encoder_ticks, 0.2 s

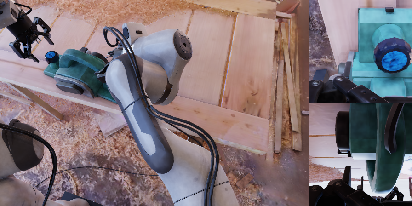R joints 76 21 -40 -77 56 126 -64, 499 290 979, 10 76 -64, -99 11 -2, 87. L joints -4 10 38 -75 -18 73 125, 508 544 935, -3 -26 -97, 99 -10 -1, 88. Camera 133 -10 1557, 43 14 -89, 31 -95 0
2909,2287,1591,1168,2683,3476,1317,87,2001,2166,2484,1192,1845,2882,3475,88

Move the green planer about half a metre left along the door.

2927,2217,1581,1113,2643,3467,1327,87,2060,2244,2486,1333,1789,2800,3488,87
